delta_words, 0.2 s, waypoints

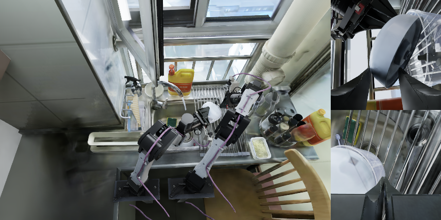R 322 904 546, -50 74 45, 86 39 33, 0. L 226 867 489, 88 10 47, -9 99 -5, 39. Camera 982, 0 87 50, 100 0 0

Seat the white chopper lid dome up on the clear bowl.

R right 0 tipaway 0 L left 3 up 2 near 4 tipnear 5 tipleft 8 open 9
